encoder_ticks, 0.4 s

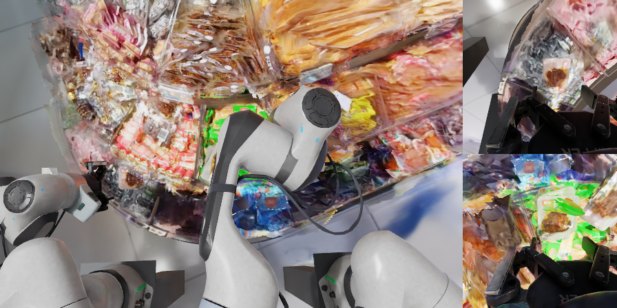R joints -48 -80 84 -155 94 104 -29, 367 -92 1009, 19 16 -97, -8 99 14, 81. L joints -67 -63 133 -156 120 152 48, 302 366 814, 25 -23 -94, 97 0 26, 78. Camera 78 9 1852, 28 -1 -96, -4 -100 0
1507,1133,3005,279,3116,3226,1719,81,1285,1332,3561,274,3409,3774,2596,78

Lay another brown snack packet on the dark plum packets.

1524,1145,3063,270,3162,3268,1723,81,1285,1332,3561,274,3409,3774,2596,78
